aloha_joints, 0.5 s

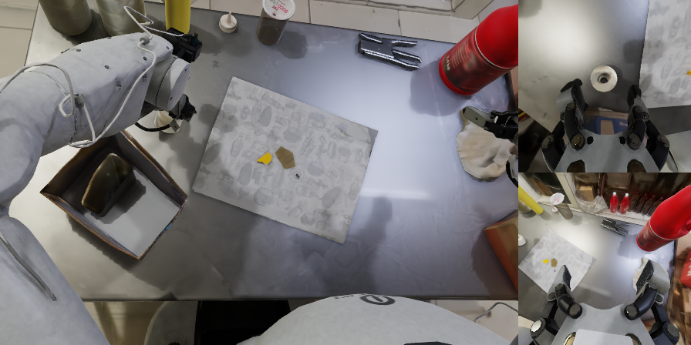R joints -86 -38 111 -125 -29 5 67, 456 -346 279, 79 22 -58, 25 -97 -3, 120. L joints 159 56 -133 -84 -28 9 -36, 503 224 80, 23 -12 -97, -41 -91 1, 74. Camera 150 207 867, 26 -19 -94, -3 -98 19
[2.772, 0.979, -2.323, -1.458, -0.493, 0.166, -0.624, 0.61, -1.507, -0.659, 1.929, -2.185, -0.501, 0.080, 1.168, 1.00]

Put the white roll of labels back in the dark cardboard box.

[2.828, 1.044, -2.258, -1.393, -0.534, 0.136, -0.542, 0.62, -1.507, -0.659, 1.929, -2.185, -0.501, 0.080, 1.168, 1.00]
